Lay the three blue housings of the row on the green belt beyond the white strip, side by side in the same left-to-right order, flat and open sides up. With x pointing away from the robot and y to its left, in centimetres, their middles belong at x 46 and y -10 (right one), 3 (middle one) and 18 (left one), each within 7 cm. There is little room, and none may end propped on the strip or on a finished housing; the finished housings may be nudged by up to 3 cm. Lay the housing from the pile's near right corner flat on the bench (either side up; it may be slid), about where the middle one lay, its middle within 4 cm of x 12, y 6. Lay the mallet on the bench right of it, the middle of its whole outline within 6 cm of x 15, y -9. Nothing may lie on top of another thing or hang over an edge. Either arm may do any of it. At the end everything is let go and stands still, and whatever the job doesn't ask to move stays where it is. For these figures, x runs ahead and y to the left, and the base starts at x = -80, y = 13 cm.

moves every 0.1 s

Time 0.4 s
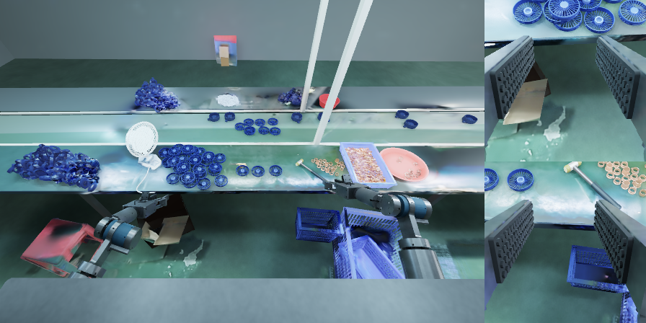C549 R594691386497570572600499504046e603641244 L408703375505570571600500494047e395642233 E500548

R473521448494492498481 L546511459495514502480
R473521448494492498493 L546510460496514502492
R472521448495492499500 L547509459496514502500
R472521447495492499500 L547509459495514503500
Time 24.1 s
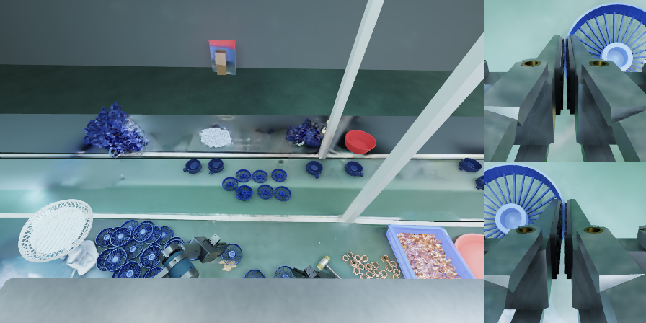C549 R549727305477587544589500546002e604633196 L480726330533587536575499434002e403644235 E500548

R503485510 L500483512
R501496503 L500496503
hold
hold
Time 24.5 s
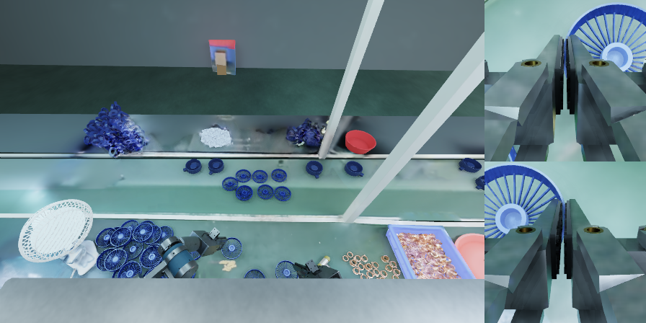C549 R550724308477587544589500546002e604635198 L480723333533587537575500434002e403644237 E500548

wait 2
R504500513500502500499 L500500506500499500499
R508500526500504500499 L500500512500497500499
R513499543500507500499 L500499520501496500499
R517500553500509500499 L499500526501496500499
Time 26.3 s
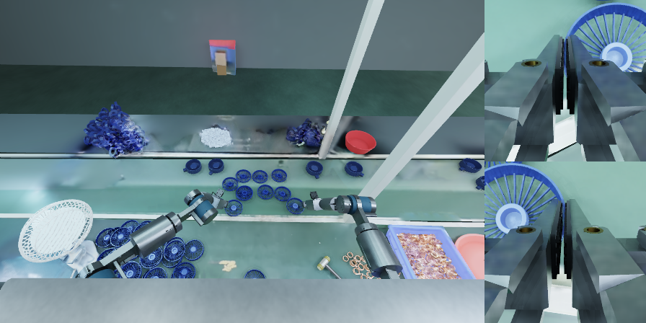C549 R574731381494587550599500511002e591639260 L479727382522587544589500455002e416632278 E500548

R501514506 L501504519e498485526
R500515502 L499503515
R500508500 L500501508
R500502500 L500499503
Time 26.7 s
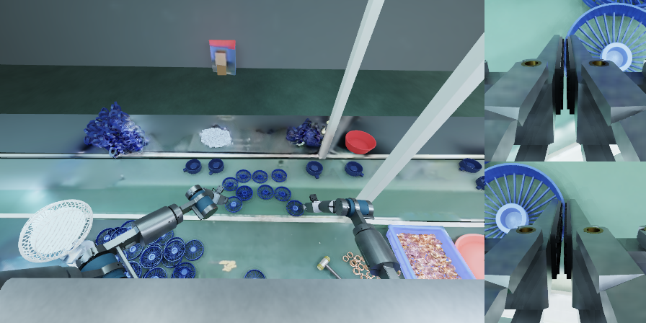C549 R575736381495587549599500511002e591638261 L478729387522587545589500455002e416627284 E500548

hold
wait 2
R500500500500500500519 L499508499
R500500500500500500519 L498515498
R500492500500500500515 L499517499
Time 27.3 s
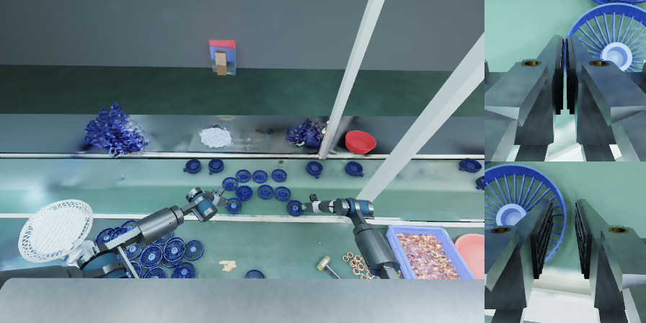C549 R574735381494587549599500511018e591638261 L478733386522587545589500455002e417627285 E500548

R500485500 L501516500e503493510
R498477497500500500508 L501508501500500500519e498494510
R496472494499500500508 L500501501500501500519
R488480482499495500505 L499487500500500500516
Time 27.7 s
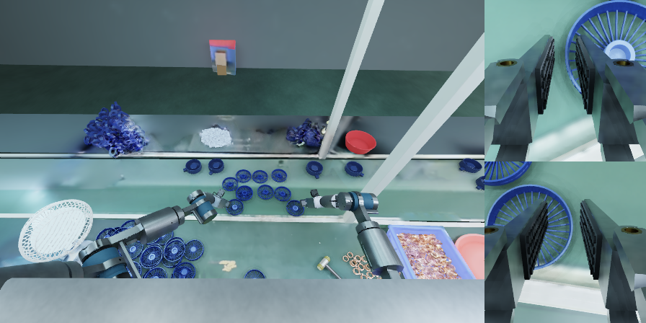C549 R572725380493587549599500513025e591639258 L478734386523587544589500455017e416626287 E500548

R480489472500490500500 L499475500
R475497465500490500500 L497473487499505501540
R474499464500491500500 L494475474499511501540
R473500463499490500500 L490487456499517502540e451512483
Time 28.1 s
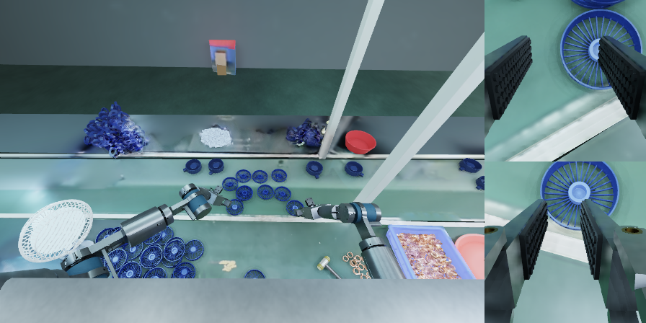C549 R562723366486587548596500527025e592642247 L478723380527587542583501445056e405629283 E500548

R473500463499490500500 L487498443498522503540e448510480
R473500463500490500500 L484502438498524503532
R473500463500490500500 L486500440498524502519
R474500463500490500500 L486501440498524503506
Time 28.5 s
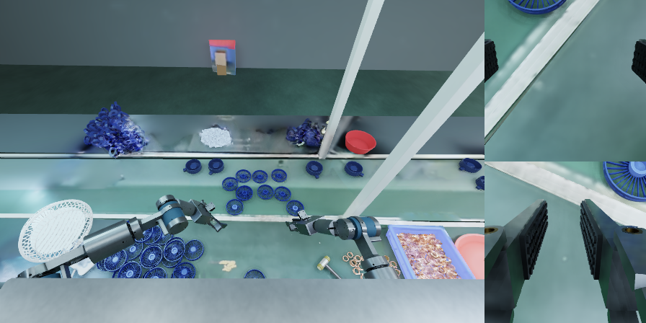C549 R551722353480587546592500540025e593643237 L473722358535589530561503421091e386631276 E500548

R474499463500490500500 L486500440499524503500e469502478
R473500463499490500500 L486501440498524503500e475504475
R473499464499490500500 L488501439497523502500
R474499464500490500500 L487499440498523503500
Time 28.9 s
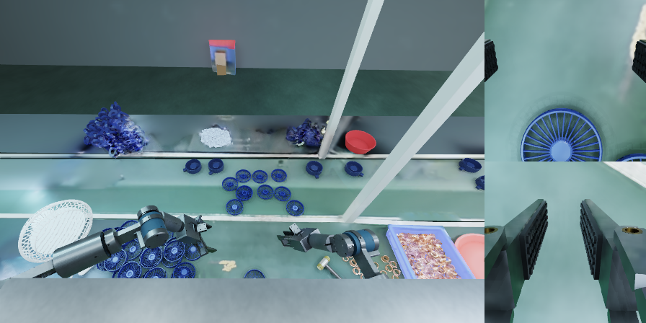C549 R539721336473587541584500555025e594643227 L467721330540591513524503403092e372630268 E500548

R473500463500490500500 L486499440499524503500e480499482
R473500463500490500500 L486500441499524503500e486502478
R473500464500490500500 L487500440498523503500
R474503464500492500500 L487501440498524503500
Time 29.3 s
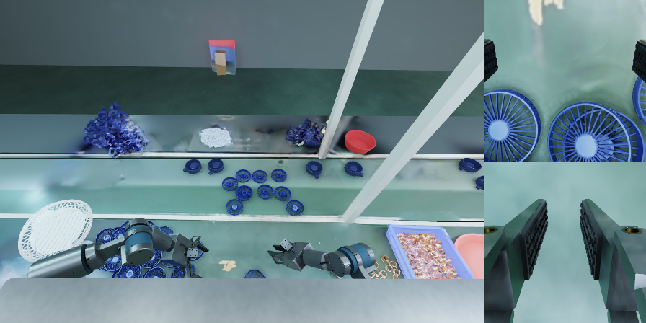C549 R527721321467587537575500566025e594642219 L462721305537593497487502401092e365629262 E500548

R474505464500493500500 L486502440498524503500e493503482
R477508467499496500500 L487507444499516502500e497510465
R479510472 L490512446499508501500
R484508480 L491514458499504501500
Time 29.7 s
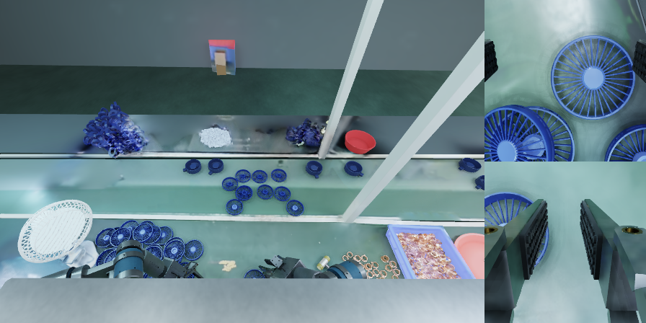C549 R518724308466587535571500570025e592640212 L457724282533594488466500406092e362630252 E500548

R489506485 L494512471e501507464
R495504493 L497506486e505507473
R498502497 L500502494
hold
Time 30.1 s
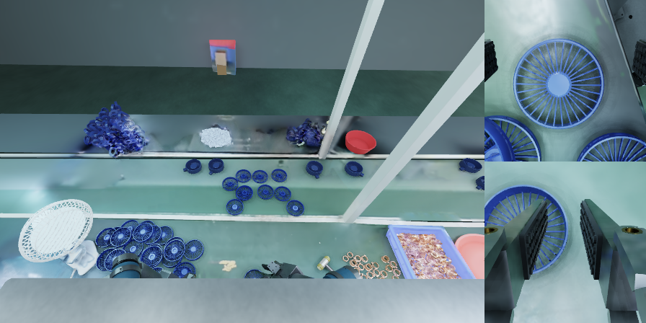C549 R516726305466587535571500570025e591640209 L456727275533594487465499406092e362632244 E500548

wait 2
R502505500 L501509501
R503510500501500501500 L502518502
R502510500 L502522502e512508488
R502510500 L502523503501500499500e514509486
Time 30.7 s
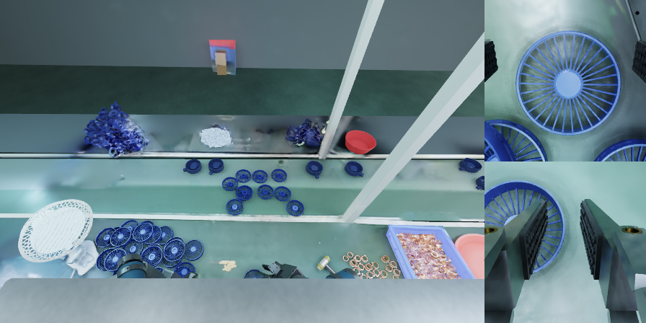C549 R517729305465586536572500570025e592640209 L456733277533594488465500406092e365634242 E500548

R501509500 L497518502
R500509500 L492512503
R500509500 L488508505
R500508501 L486505505
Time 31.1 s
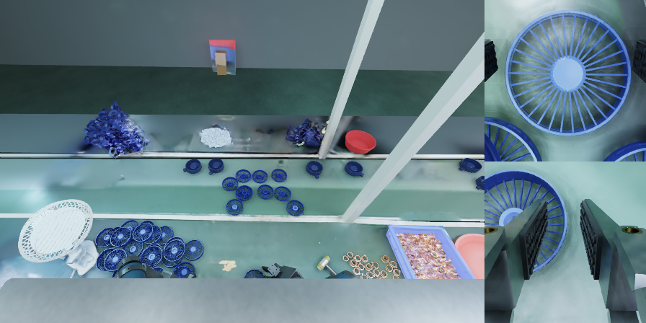C549 R517733305465587536572500570025e593640210 L453738278534593488465500406092e365634241 E500548

R500504501500499500475 L492502503500500500484e500500496
R500501500500500500475 L498501501500500500484e503502496
R500500500500500500487 L501500499499500500489
L500500500500500500491
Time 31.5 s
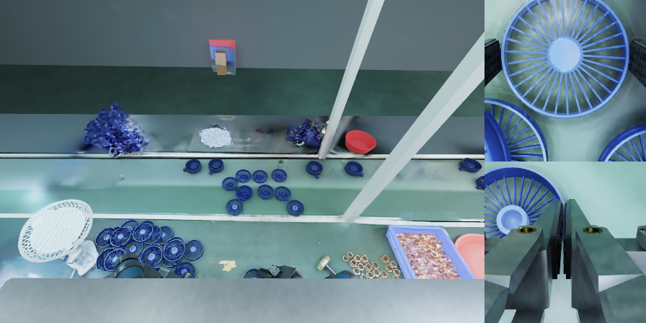C549 R517733306465586536571500570002e593640210 L451738280534593488466500406087e365634240 E500548

L500501500500500500491
L500501500500500500491
R500493500 L500492500
R500485500 L500484500
R501477508 L508477502
